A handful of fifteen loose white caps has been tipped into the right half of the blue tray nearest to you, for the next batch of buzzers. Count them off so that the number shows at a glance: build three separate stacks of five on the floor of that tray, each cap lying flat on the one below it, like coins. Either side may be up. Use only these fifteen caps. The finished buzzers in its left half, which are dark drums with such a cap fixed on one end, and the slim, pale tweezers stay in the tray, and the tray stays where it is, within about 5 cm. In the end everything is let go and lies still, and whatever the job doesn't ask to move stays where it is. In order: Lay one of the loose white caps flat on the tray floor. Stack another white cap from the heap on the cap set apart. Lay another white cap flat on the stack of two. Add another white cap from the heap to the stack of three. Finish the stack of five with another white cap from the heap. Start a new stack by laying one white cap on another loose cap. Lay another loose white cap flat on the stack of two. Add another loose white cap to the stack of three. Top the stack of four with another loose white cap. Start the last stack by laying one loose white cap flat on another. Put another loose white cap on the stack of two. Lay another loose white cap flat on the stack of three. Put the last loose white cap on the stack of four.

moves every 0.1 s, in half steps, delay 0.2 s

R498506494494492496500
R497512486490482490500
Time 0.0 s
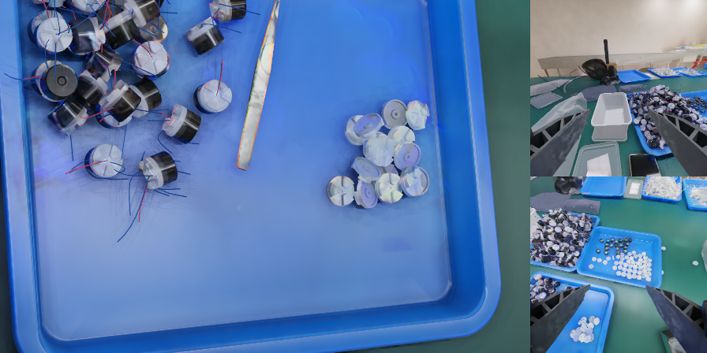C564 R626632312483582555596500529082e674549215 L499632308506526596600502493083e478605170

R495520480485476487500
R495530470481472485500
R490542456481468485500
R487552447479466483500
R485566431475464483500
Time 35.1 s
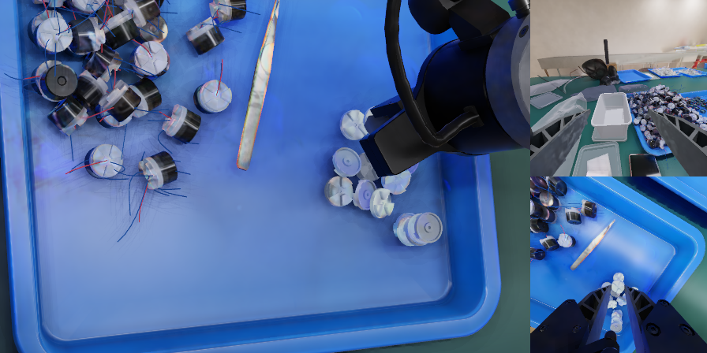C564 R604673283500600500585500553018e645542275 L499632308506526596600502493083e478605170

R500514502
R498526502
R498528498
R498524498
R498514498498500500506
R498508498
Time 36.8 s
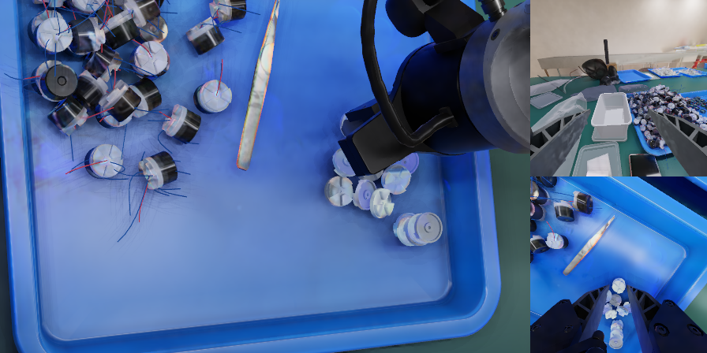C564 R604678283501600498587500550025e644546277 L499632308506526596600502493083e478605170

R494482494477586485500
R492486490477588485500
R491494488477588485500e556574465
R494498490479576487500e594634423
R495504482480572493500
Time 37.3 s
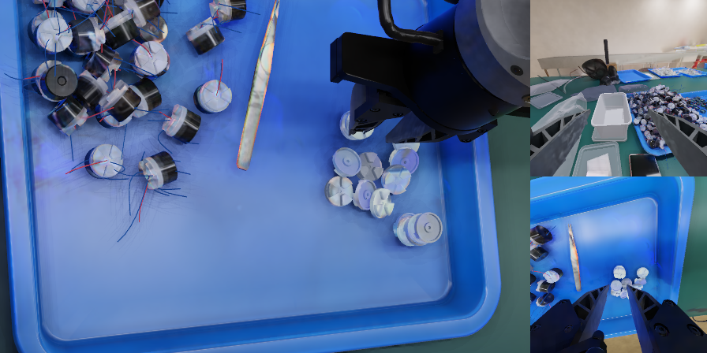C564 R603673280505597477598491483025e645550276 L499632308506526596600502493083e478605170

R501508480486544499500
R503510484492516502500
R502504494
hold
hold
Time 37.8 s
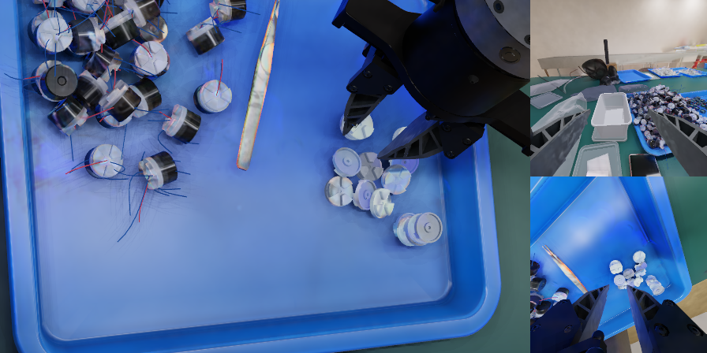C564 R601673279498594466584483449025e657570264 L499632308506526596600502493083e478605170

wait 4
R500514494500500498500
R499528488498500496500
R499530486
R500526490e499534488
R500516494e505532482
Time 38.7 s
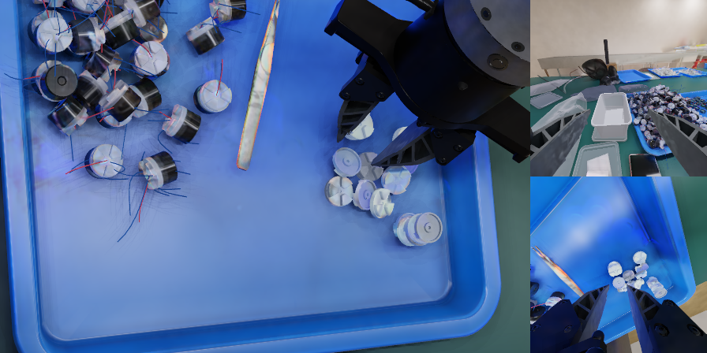C564 R602676277499594465584482449025e657572264 L499632308506526596600502493083e478605170

R500512490
R502506494500500500484
R500502500500500500484
R500500502500500500490
R500500502500500500492e502512492
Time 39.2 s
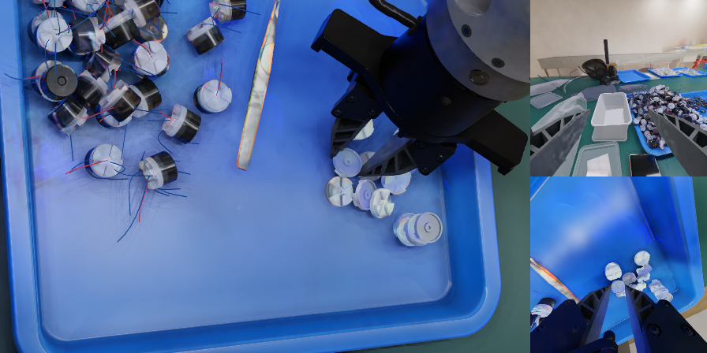C564 R602679276500594465584481449018e657576263 L499632308506526596600502493083e478605170

R498500500500500500492e502512492
R500502498500500500492
hold
hold
hold
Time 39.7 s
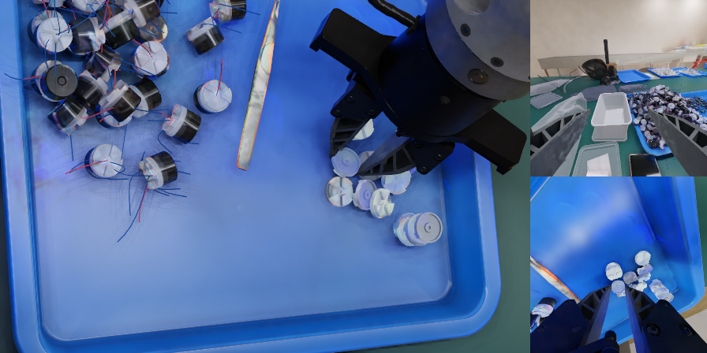C564 R602679276500594465584481449018e657577262 L499632308506526596600502493083e478605170

R500494500
R500488500
R500476504512500501490
R500466510524500501490
R505464520534500500490
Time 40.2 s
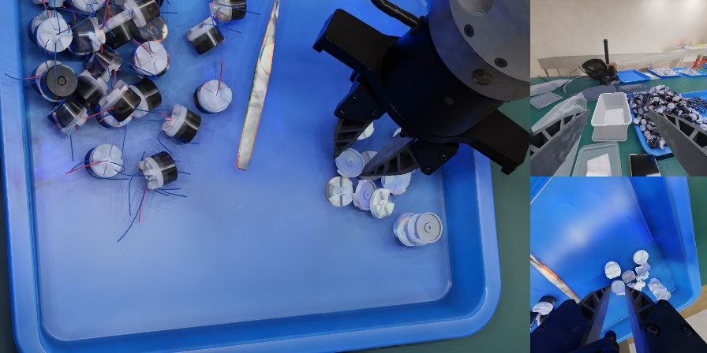C564 R602678276500594466584482449018e658577261 L499632308506526596600502493083e478605170

R509466530540500500490e536484448
R511478525536500500490e530492453
R509492516528502503490
R506500504514502501490
R504500496
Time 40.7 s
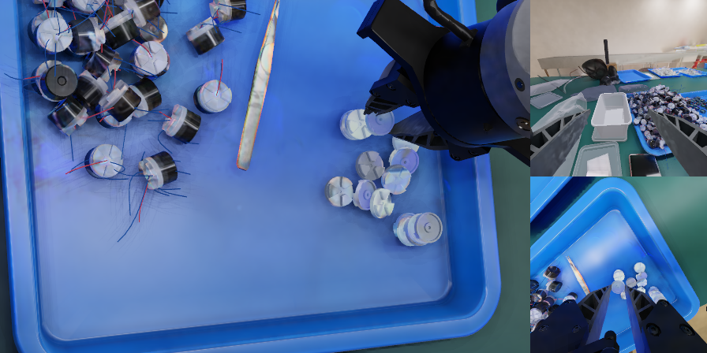C564 R603671283500600496584498446018e665573252 L499632308506526596600502493083e478605170

hold
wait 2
R500514498
R502528498
R500530496498498500490
R500526496
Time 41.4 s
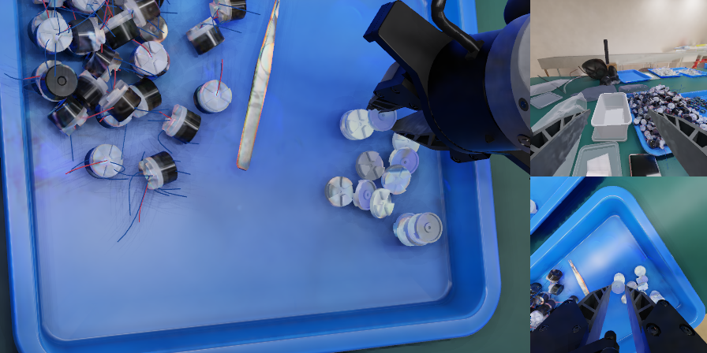C564 R604673283500600501584500446018e666573250 L499632308506526596600502493083e478605170

R498516498498500500506
R498510498
R498504498
hold
hold
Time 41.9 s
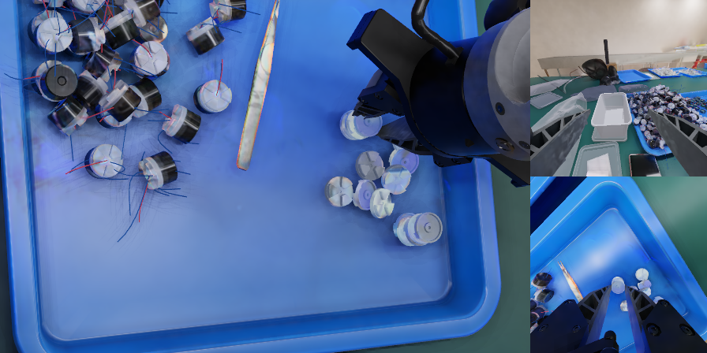C564 R604677283500600499584500446018e665575251 L499632308506526596600502493083e478605170

hold
R498500500500500500514
R498500500500500500507
R500492500504480498500
R500484500510462494500
R509480488514448491500
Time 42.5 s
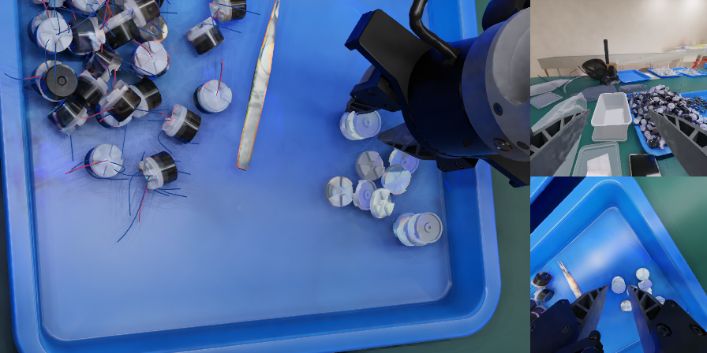C564 R604677283500600500585500448027e665574251 L499632308506526596600502493083e478605170

R519480473516440489500
R530486459514440489500
R534492450514440489500
R530496459512448489500
R522500465510456492500
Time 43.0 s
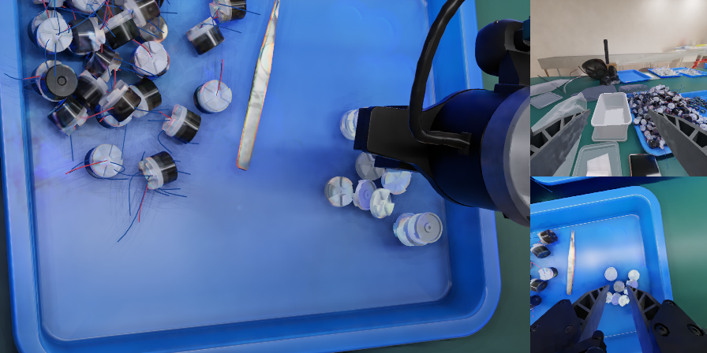C564 R607673278505599515600495496026e668571246 L499632308506526596600502493083e478605170

R511500483506476496500
R508500490
hold
hold
hold
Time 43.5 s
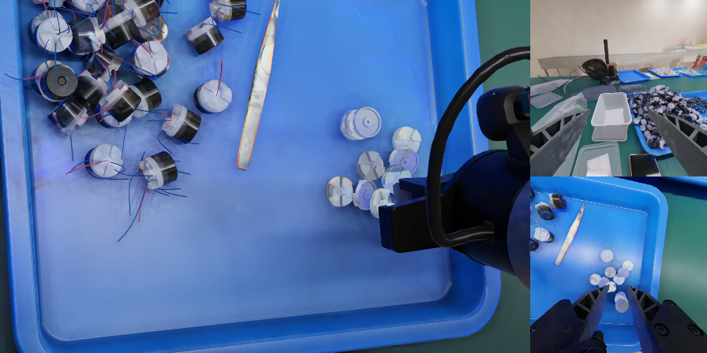C564 R611673273505598522597490521026e671569239 L499632308506526596600502493083e478605170

hold
R500514504
R500528508
R500532506
R500526504
R500516502
R498510500
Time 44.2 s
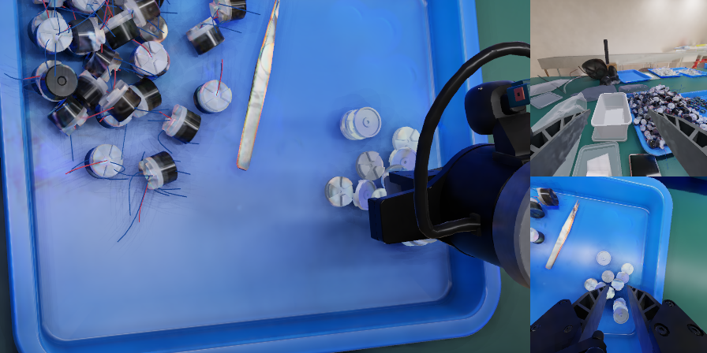C564 R611677274505597522597490520026e670570241 L499632308506526596600502493083e478605170

R498506500500500500483
R498504498500500500483
R500502498500500500491
R500502498500500500492
R500502498500500500492
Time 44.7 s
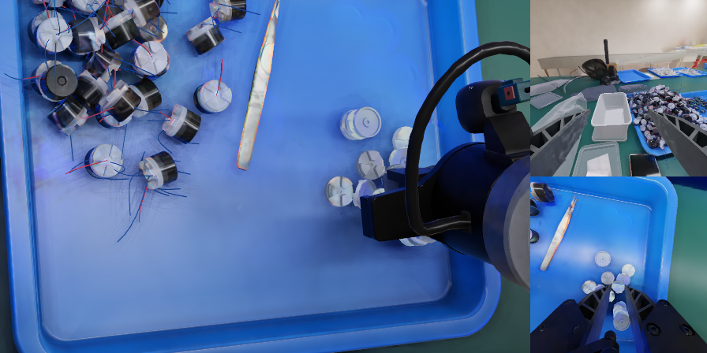C564 R611679275505597522597490520018e670571242 L499632308506526596600502493083e478605170

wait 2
R500492498490500502490
R500484498478500505490
R497464514472500507490
R489450531470500507490
R476456553470502509490
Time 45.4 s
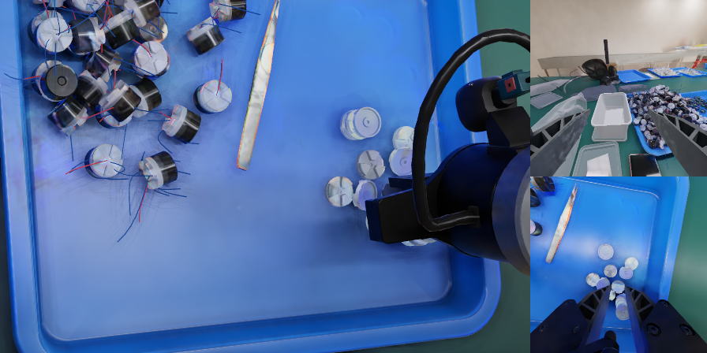C564 R611677272503600509598495522018e670570243 L499632308506526596600502493083e478605170

R465468568472500509490
R469482562476498507490
R474490545478498507490
R487496525488500503490
R495498516
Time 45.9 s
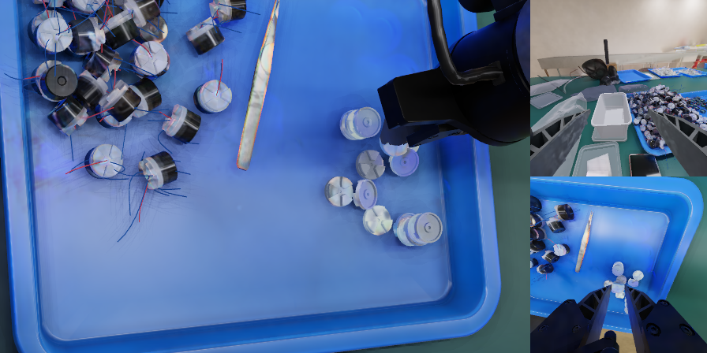C564 R605670280495598480597509520018e665569253 L499632308506526596600502493083e478605170

R496498506
R498498504
R498498504
R498498504
R498498504
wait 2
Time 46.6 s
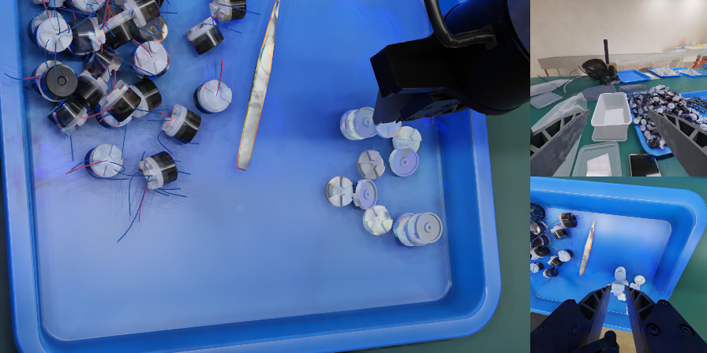C564 R604670283495597477597510520018e663569256 L499632308506526596600502493083e478605170

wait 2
R500512500
R500524502
R500528500
R500524496
R500516496500500500506
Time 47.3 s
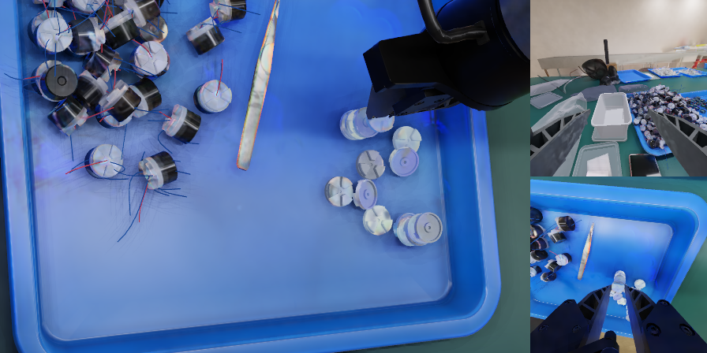C564 R604672284494597478597510520018e663570257 L499632308506526596600502493083e478605170

R500510496
R502504496
R502502496
R502502496
R502502496
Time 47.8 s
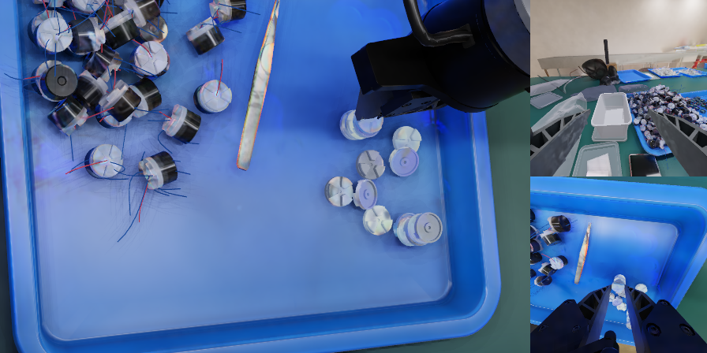C564 R603675284494597478597510520018e662571258 L499632308506526596600502493083e478605170

R502502496
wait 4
R500500500500500500514
R500500500500500500507
R500490500510518498500
R500480500518536495500
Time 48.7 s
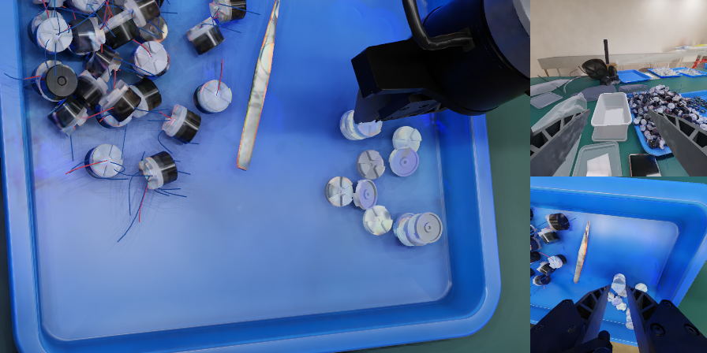C564 R604675283494597478597510520025e663571257 L499632308506526596600502493083e478605170

R519480481526552495500
R535484468532560492500
R538494460530564491500
R528500465530564493500
R523506469526554493500
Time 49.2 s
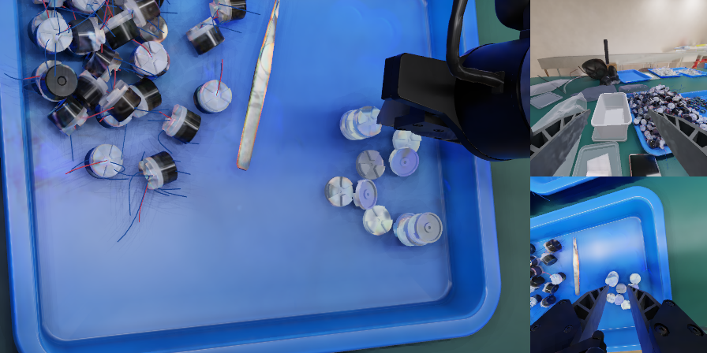C564 R608672281496600503598505481026e669569246 L499632308506526596600502493083e478605170

R518512467520546495500
R509510480508524498500
R501506486
hold
hold
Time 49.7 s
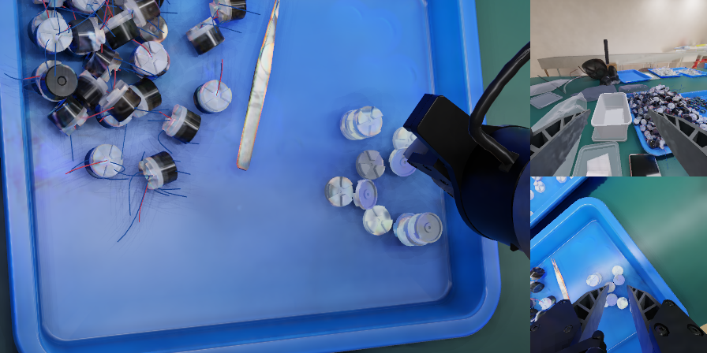C564 R612673276505598521585507447026e671569239 L499632308506526596600502493083e478605170

hold
R502516504
R502530506
R502532506
R500526504
R500516502
R498508500
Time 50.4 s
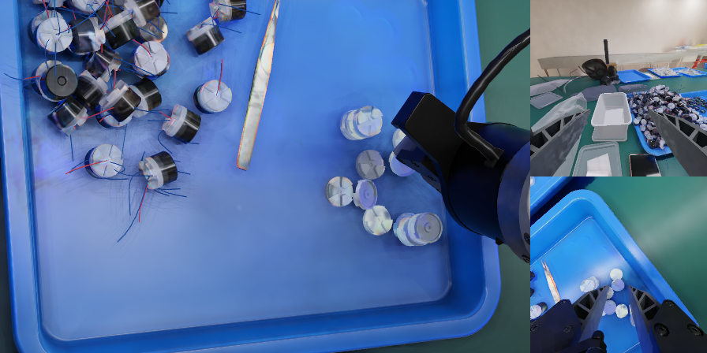C564 R613678277505598520585507447026e670571241 L499632308506526596600502493083e478605170

R498504500502502500483
R498502500502502500483
R498502498500500500491
R498502498500498500492
R498502498500498500492
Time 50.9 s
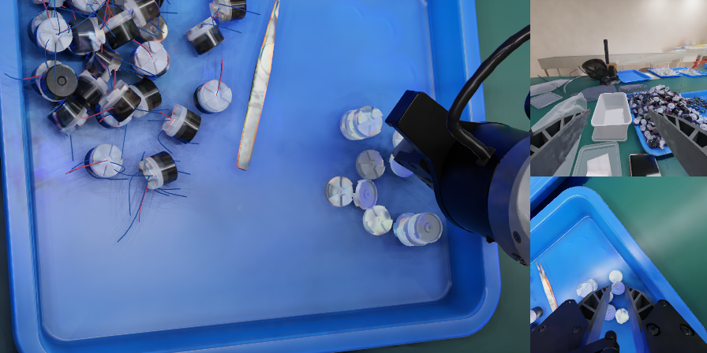C564 R613679278505598521584507446018e670572242 L499632308506526596600502493083e478605170

hold
hold
R498492498488500503490
R498482496480500505490
R496462510474502507490
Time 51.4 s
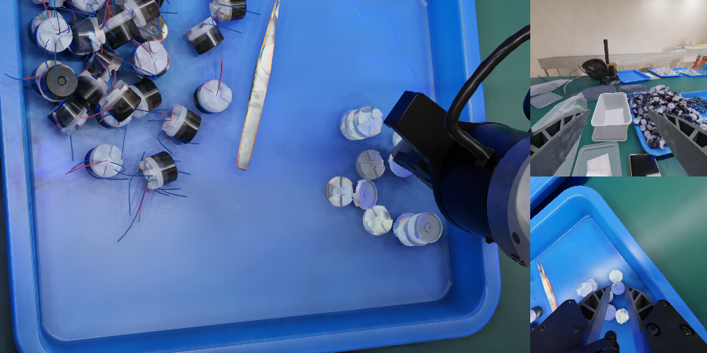C564 R613679277505598519584506447018e670571242 L499632308506526596600502493083e478605170

R495448520472502507490
R478448541474502507490
R460458548472500509490
R458476546476498509490
R470488539480500507490
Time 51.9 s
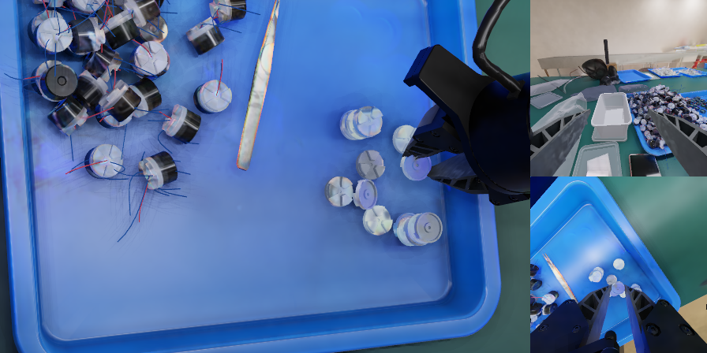C564 R609671277498600491584497446018e669569245 L499632308506526596600502493083e478605170

R485496521488500503490
R495496514
R498496504
R498498504
R498498504
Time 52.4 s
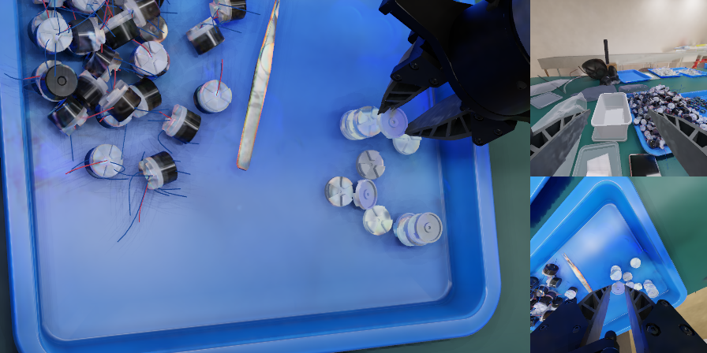C564 R604669282494597478584493447018e664571254 L499632308506526596600502493083e478605170

R500498504
R500498504
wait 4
R500512502502500500490
R500526502504500502490
R502528498
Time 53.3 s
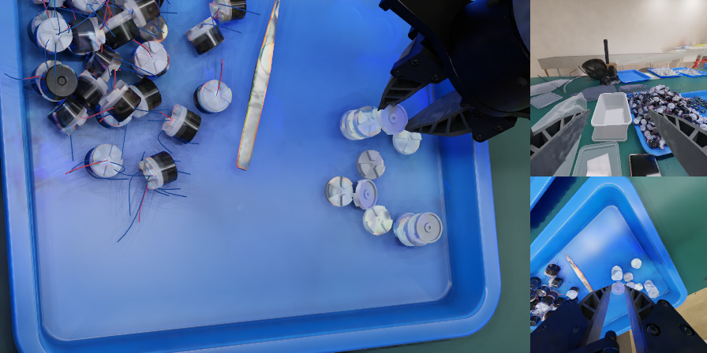C564 R604669283494598479584494447018e664571254 L499632308506526596600502493083e478605170

R502524494
R500516496500500500506
R500512496
R502506496e500514494
R502504498e500512494
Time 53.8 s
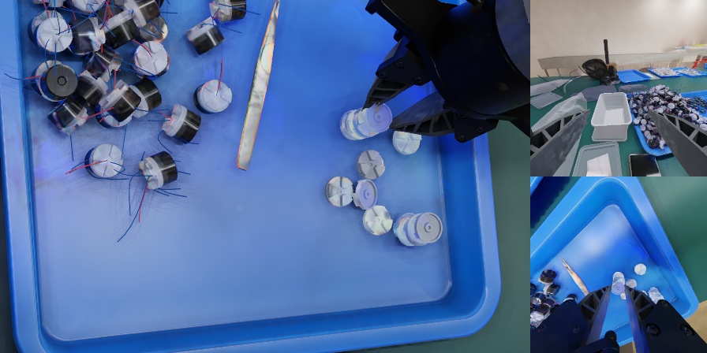C564 R604673283493598481584495446018e664573254 L499632308506526596600502493083e478605170

R500504496
R502502498
hold
hold
R500500498500500500514
R500500498500500500507
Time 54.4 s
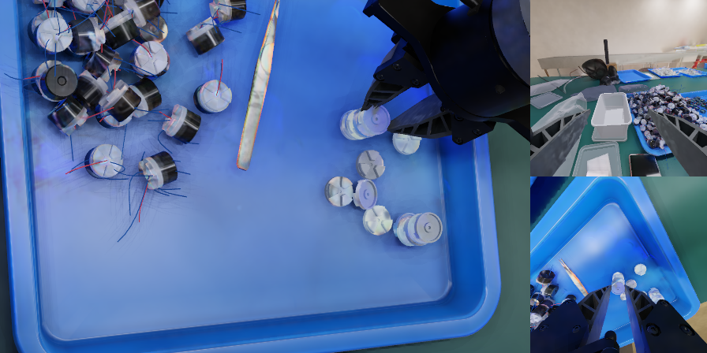C564 R604674283493598481584495446018e664574254 L499632308506526596600502493083e478605170

R500492500
R500482500
R505474488506480500500
R511472473514458499500
R512492465518444501500
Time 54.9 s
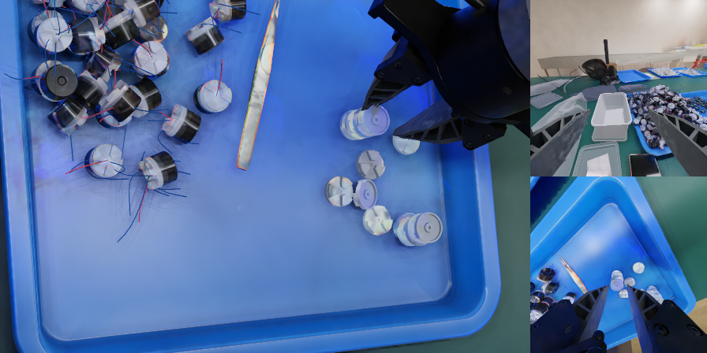C564 R604672283494598482586495449025e665573252 L499632308506526596600502493083e478605170

R512510465520436501500
R509522472518442499500
R501524478514450499500
R499516486506472500500
R500506490500492502500
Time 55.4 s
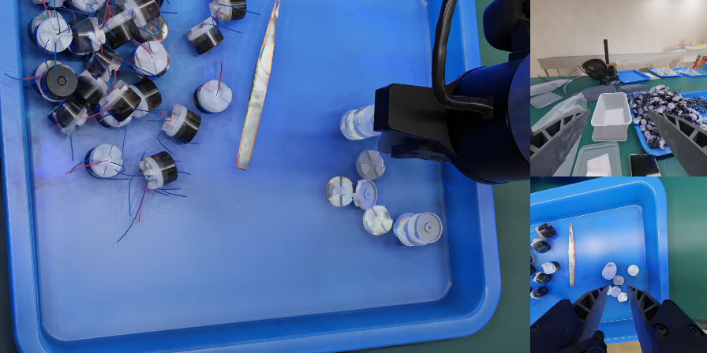C564 R607672278500600499600500496025e668571246 L499632308506526596600502493083e478605170

hold
hold
hold
hold
hold
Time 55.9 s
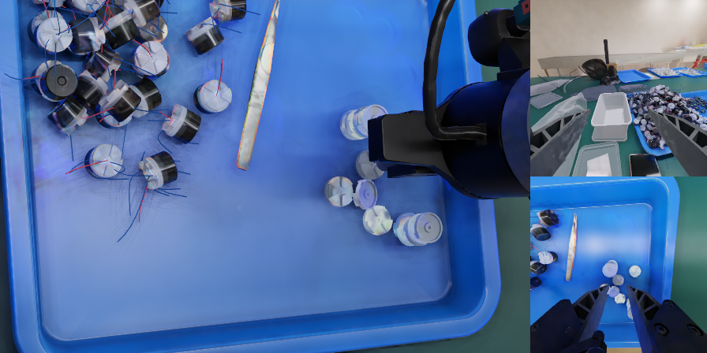C564 R607674277499600500600501504025e668571245 L499632308506526596600502493083e478605170

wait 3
R500516500
R500530500
R500532500
R498526500
R498516500
R498508500
R498504502500502498484
